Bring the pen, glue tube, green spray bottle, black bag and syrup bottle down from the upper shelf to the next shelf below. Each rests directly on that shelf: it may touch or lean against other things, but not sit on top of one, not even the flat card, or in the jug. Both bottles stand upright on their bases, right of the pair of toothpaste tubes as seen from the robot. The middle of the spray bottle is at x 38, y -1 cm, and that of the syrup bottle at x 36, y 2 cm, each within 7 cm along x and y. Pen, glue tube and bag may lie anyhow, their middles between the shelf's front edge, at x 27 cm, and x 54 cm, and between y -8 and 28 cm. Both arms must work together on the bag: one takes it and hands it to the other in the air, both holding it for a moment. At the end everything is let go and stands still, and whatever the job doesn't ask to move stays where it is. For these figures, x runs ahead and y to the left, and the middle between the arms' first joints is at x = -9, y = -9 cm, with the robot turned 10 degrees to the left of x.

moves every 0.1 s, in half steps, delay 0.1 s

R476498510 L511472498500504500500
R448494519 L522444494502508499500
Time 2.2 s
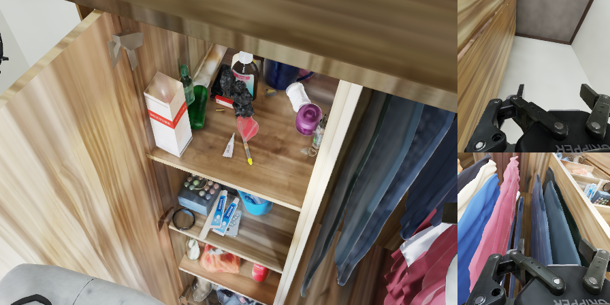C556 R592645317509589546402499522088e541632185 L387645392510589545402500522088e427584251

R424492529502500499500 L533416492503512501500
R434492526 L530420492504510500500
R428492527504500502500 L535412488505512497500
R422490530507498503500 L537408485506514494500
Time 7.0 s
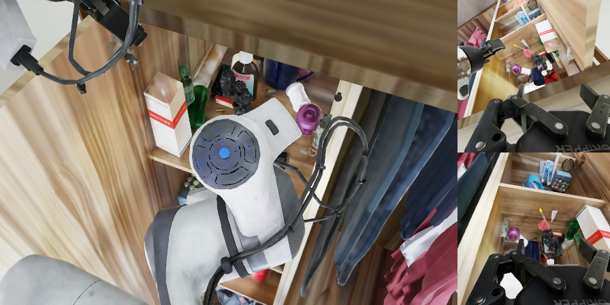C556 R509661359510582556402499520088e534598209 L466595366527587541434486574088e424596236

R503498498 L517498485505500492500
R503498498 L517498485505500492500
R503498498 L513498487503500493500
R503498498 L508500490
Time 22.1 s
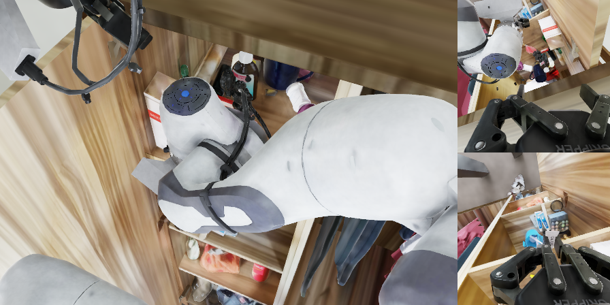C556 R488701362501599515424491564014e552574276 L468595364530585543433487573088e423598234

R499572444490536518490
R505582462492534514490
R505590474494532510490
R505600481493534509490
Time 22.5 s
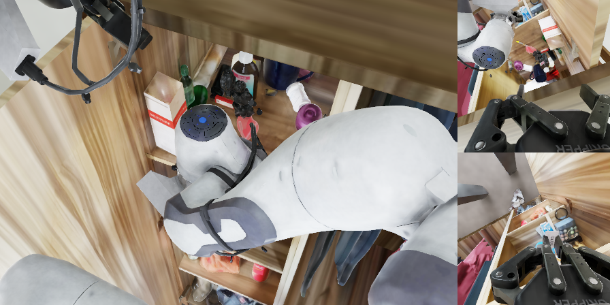C556 R488711355494599511437488577014e549575277 L468595364530585543433487573088e423598234

R502578485496526505490
R507580489498524504490
R510582494498526504490
R515592494497528507490
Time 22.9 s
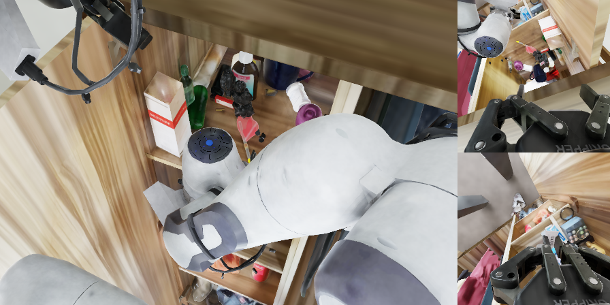C556 R488724354493599510449487585014e540579282 L468595364530585543433487573088e423598234

R516572495498520504490
R525578499499520503490
R530580503499522503490
R531588505499524503490
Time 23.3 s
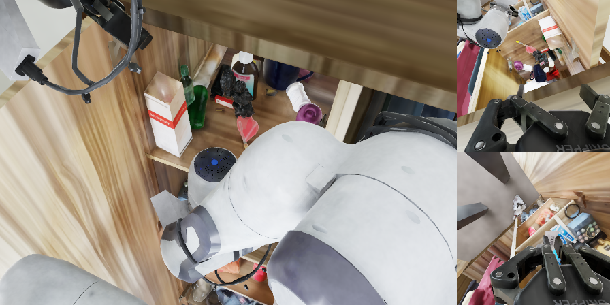C556 R490736354492599511460486591014e532584288 L468595364530585543433487573088e423598234

R526568505498518501490
R530572508500520500490
R530574512502522499490
R533584513503526501490
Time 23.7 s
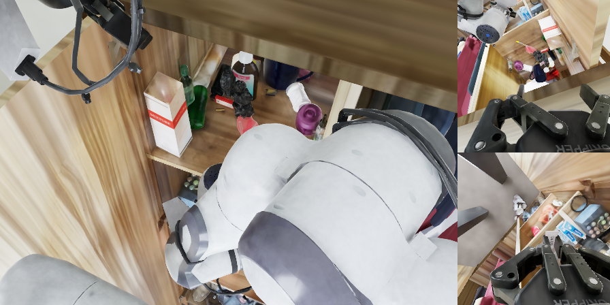C556 R494746354494599513469486594014e527590295 L468595364530585543433487573088e423598234

R526568508502520499490
R531572509502524499490
R536574513503528498490
R540580516503530498490
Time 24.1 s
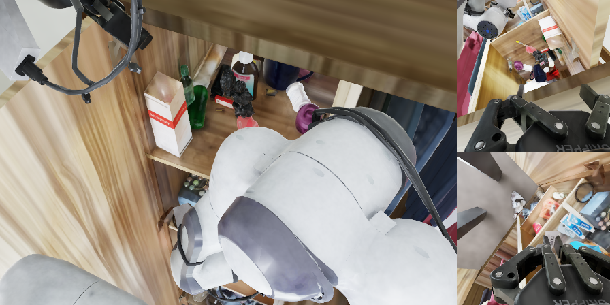C556 R499757356497599515478484596014e522597302 L468595364530585543433487573088e423598234

R532564511503524498490
R536568513503524498490
R541570515504528495490
R549576515506530494490
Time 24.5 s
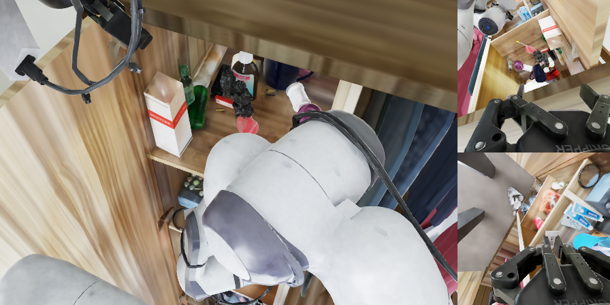C556 R504765358500598518486483598014e519605307 L468595364530585543433487573088e423598234

R538560512504524495490
R544562516506524494490
R551566519508526493490
R556566520509528492490
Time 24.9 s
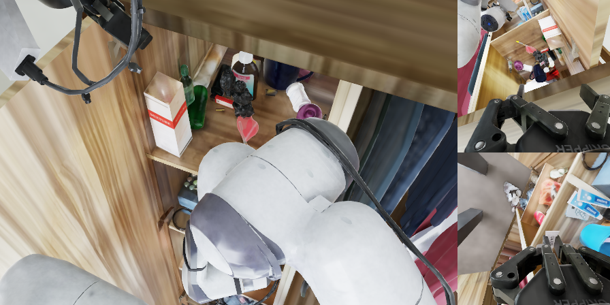C556 R511776361506598520498480598014e514615312 L468595364530585543433487573088e423598234

R560574522508530490490
R562580521510530489490
R552570520508526490490
R550570517510524489490
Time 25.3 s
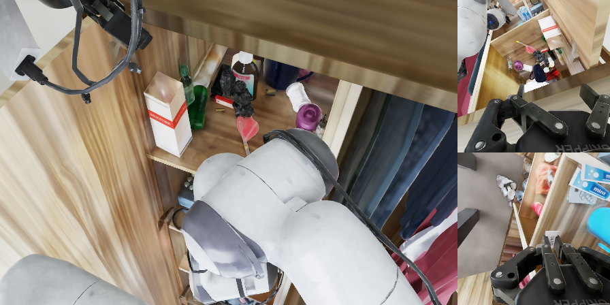C556 R519786364513597522509477597014e511625315 L468595364530585543433487573088e423598234

R546566515509524492490
R538552512509520492490
R534548510508518493490
R529540510506514494490
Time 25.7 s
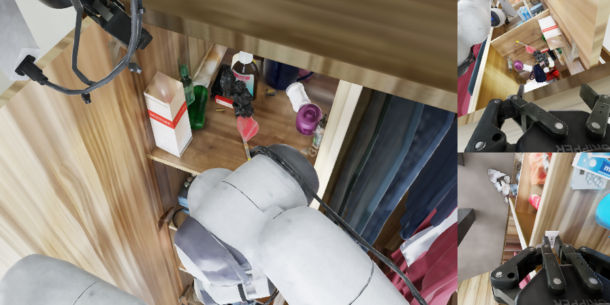C556 R525795366518595524517473595014e508636316 L468595364530585543433487573088e423598234

R525534506504514495490
R518530503503510498490
R513526499503508498490
R512524497502508499490
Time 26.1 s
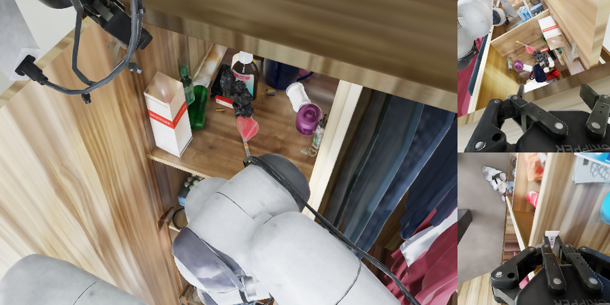C556 R527800367520595524519472594014e506642316 L468595364530585543433487573088e423598234

R511522496502506499490
R511520496502506499490
R511520496502506499490
R511516496502506499490
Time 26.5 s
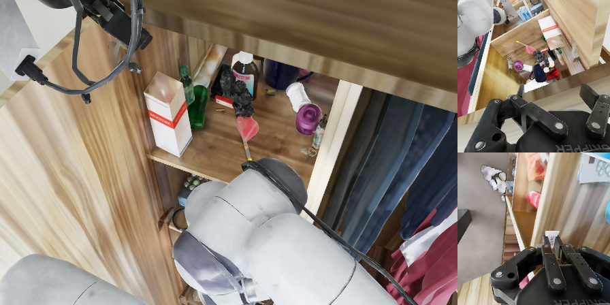C556 R527803367521595524519472594014e506644316 L468595364530585543433487573088e423598234

R509512495502506499490
R509506495502506499490
R510504494502506499490
R510504494502506499490
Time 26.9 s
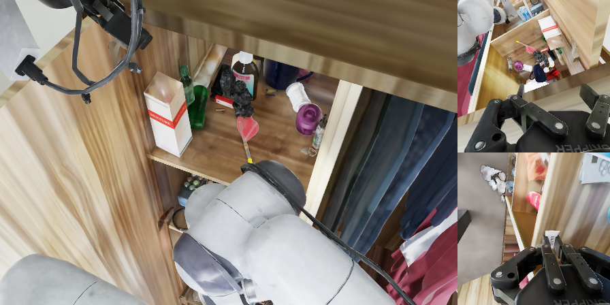C556 R527804368521595525519471594014e506646316 L468595364530585543433487573088e423598234

R509504492502506499514
R509504492502504499514
R507504491500504500514
R503502493500502500507
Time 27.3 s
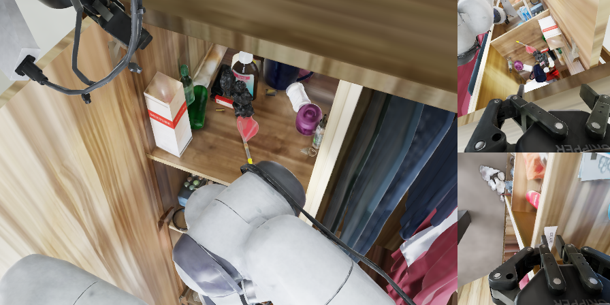C556 R528804367521594525521471593023e506646316 L468595364530585543433487573088e423598234

hold
R496496500
R496496500
R497496502
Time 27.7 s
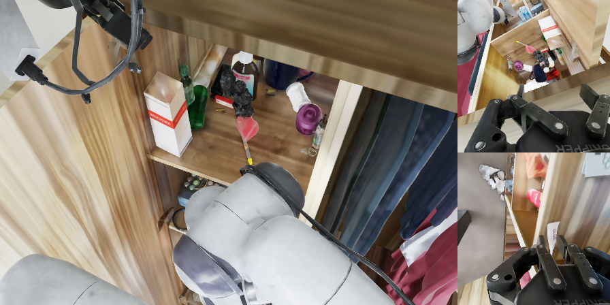C556 R528805367522594525522470593027e506647316 L468595364530585543433487573088e423598234

R498496501
R498496501
R500496500
R500496500
R500496500
R500496500
R500496500
R500496500
R500496500
R502496499
hold
R502498496
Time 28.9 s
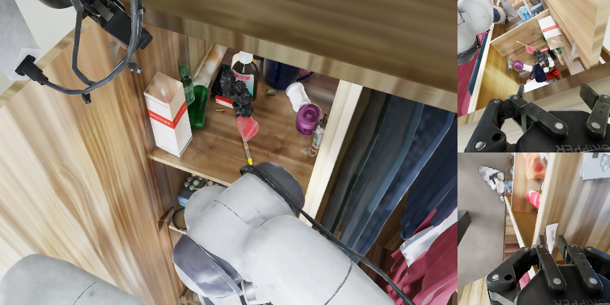C556 R528804367521594525522470593027e506647316 L469595364530585543433487573088e423598234

R502498496
R504498495
R504498495
R502498496
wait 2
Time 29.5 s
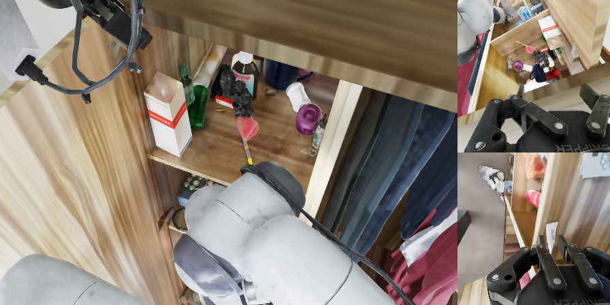C556 R528804367522594525522470593027e506647316 L469595364530585543433487573088e423598234

hold
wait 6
R496482498
R493462492497496499500
R479432484495488499500
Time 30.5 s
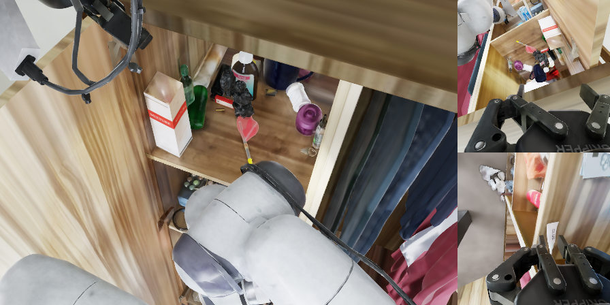C556 R528803367521595525521471593027e506644316 L469595364530585543433487573088e423598234

R467408476491480501500
R449384465487468501500
R438368458482460501500
R434360451479454501500
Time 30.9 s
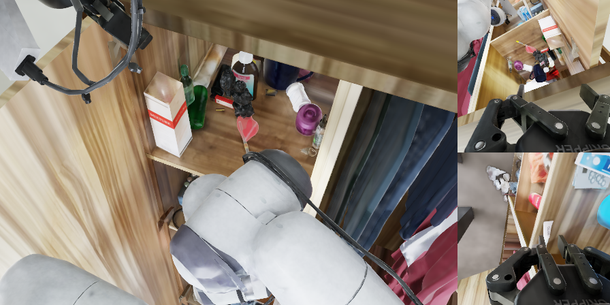C556 R523792365518596523512475596027e507633313 L469595364530585543433487573088e423598234

R434356451479452501500
R437358453481450500500
R441360456483450499500
R445360466484450496500
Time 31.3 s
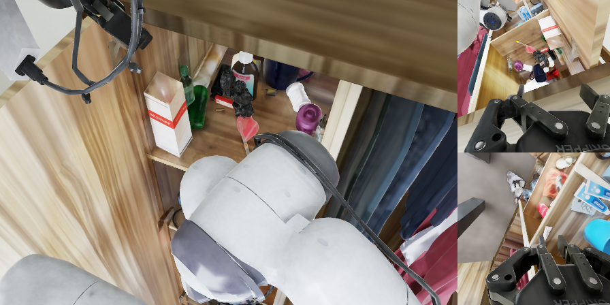C556 R512773358512598515489486598027e510612304 L469595364530585543433487573088e423598234

R446360472485448495500
R449360481489448493500
R452358489493448492500
R457360498497448490500
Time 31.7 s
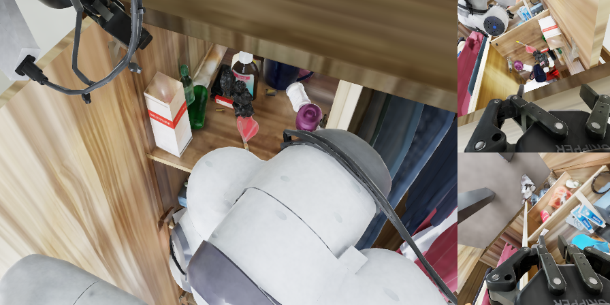C556 R503750354511599509460496591027e519593289 L469595364530585543433487573088e423598234

R459360506498450489500
R463360515502450487500
R465360523503450486500
R468362536508450486500
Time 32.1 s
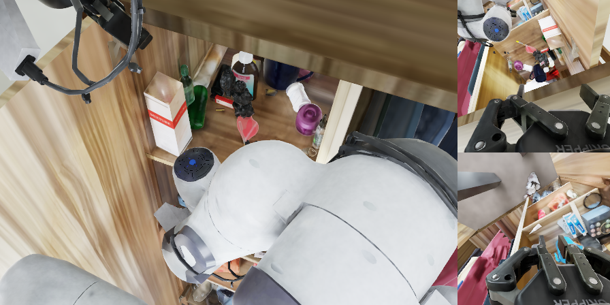C556 R499733353514599509439502580027e528583280 L469595364530585543433487573088e423598234

R468364544511452487500
R474370558512452488500
R478378564510450489500
R487390575510450489500
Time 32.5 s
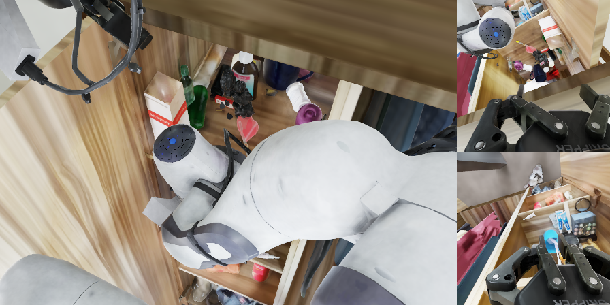C556 R496713356518597514419506559027e543576276 L469595364530585543433487573088e423598234

R494400583508450490500
R501418592509450492500
R511432601509448495500
R523452609509450495500
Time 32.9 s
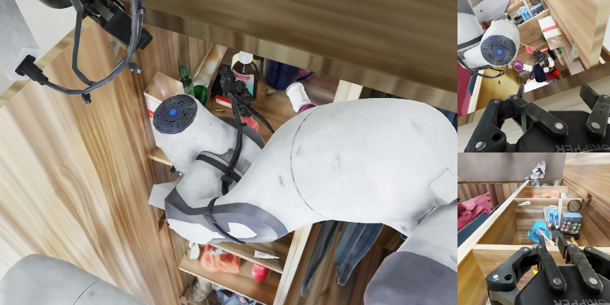C556 R497704363516597518408509538027e550575277 L469595364530585543433487573088e423598234

R530466617508450498500
R518476596509464499500
R518488596505468501500
R515498600505468501500
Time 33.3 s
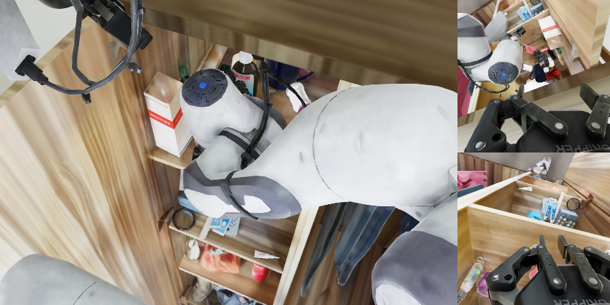C556 R504700374512597520401509514027e552575278 L469595364530585543433487573088e423598234

R512500598507472500500
R514504601508476498500
R508504595508478498500
R503504591508480498500
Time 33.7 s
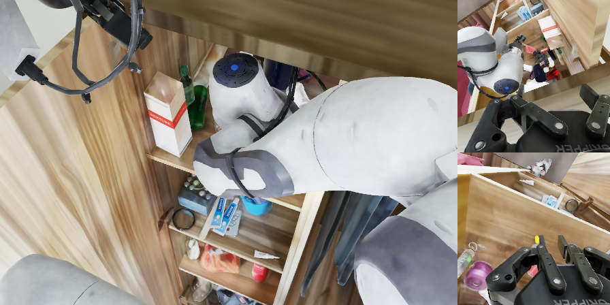C556 R510702382505598518400506496027e549576280 L469595364530585543433487573088e423598234

R499502580510486497500
R497500574510488497500
R493500567510490497500
R492498565508492498500
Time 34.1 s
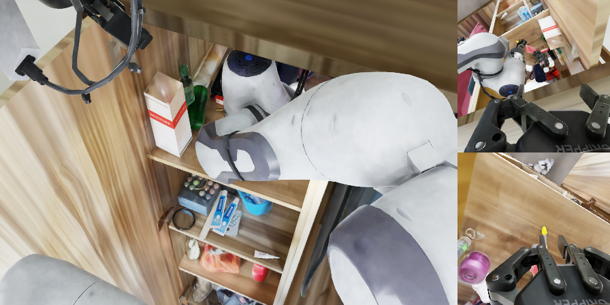C556 R512703387503598518401506488027e546577283 L469595364530585543433487573088e423598234

R491498563508492498500
R493498562508494498500
R493500562508494498500
R493500562508494498500
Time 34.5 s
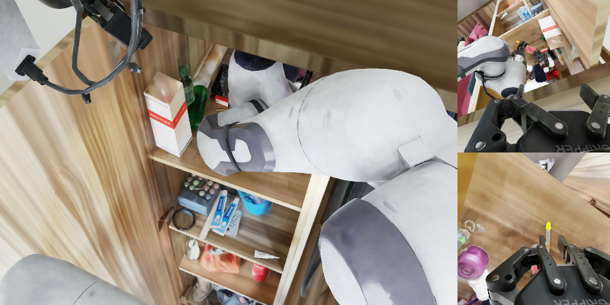C556 R513703390502598518402505483027e545578284 L469595364530585543433487573088e423598234

R490500557510496497500
R489498551509498495500
R484498547510500497500
R483496545508502498500
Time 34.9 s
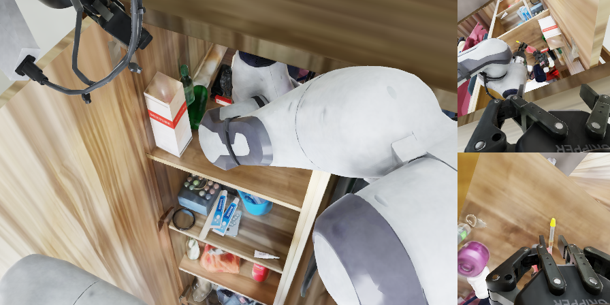C556 R514703392502598518402505481027e544578285 L469595364530585543433487573088e423598234

R484496544508502498500
R484496544508502498500
R489500539507502496500
R491504528505500497500
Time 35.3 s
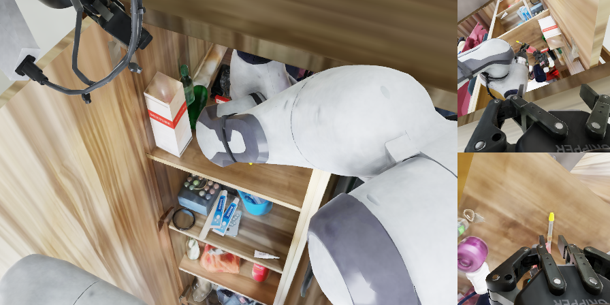C556 R513702395502598520402505481027e542579286 L469595364530585543433487573088e423598234

R498506515
R500504504
hold
R501494495
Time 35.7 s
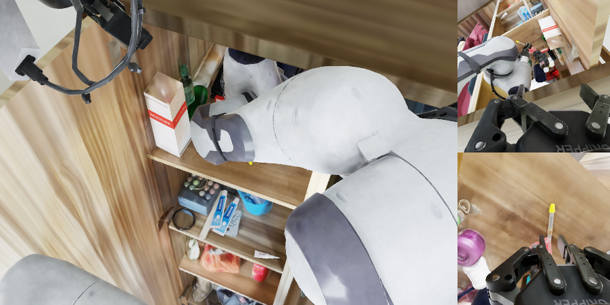C556 R512704398504598522402508481027e539581287 L469595364530585543433487573088e423598234

R501492495
R499492494
R499494494
R499494494
R499494494
R499494494
R500498493
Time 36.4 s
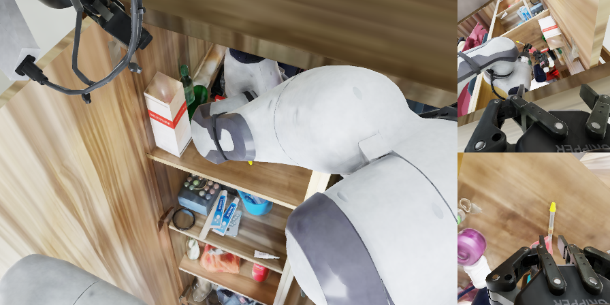C556 R512703398503598522402507481027e540581287 L469595364530585543433487573088e423598234

R502500492
R502504492
R502504492
R501502495
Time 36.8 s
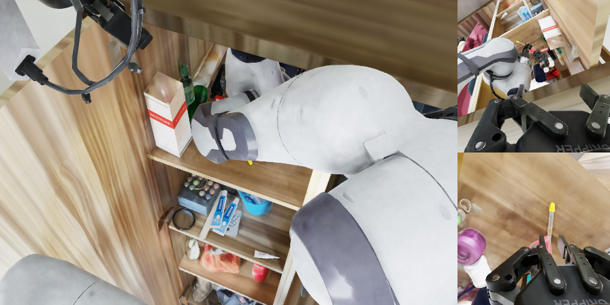C556 R512703398502598522402507481027e540580287 L469595364530585543433487573088e423598234

hold
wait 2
R499506498
R500512496
R500514496
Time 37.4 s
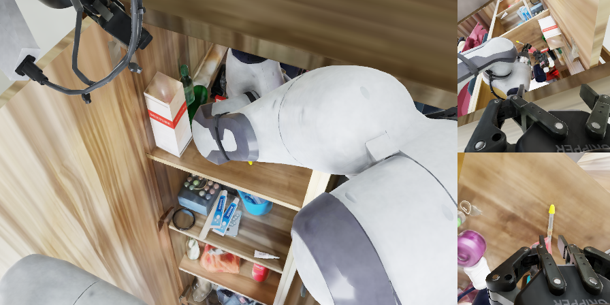C556 R512703397502598521402506481027e540580287 L469595364530585543433487573088e423598234

R501516497
R500518500
R500516504
R501518506
